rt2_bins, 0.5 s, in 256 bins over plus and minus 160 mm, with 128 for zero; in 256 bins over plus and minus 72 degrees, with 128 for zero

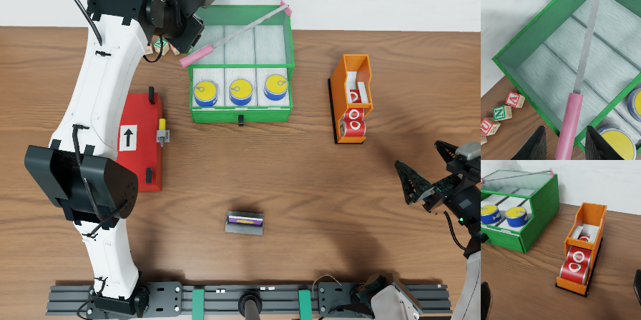R 268 -317 236, 86 42 -28, 44 -90 1, 94. L 540 125 257, 54 -32 -78, -66 -73 -17, 28. Camera 72 39 785, 32 -2 -95, 0 -100 3

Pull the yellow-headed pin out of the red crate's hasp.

0 128 128 128 128 128 128 1 58 180 81 130 152 181 180
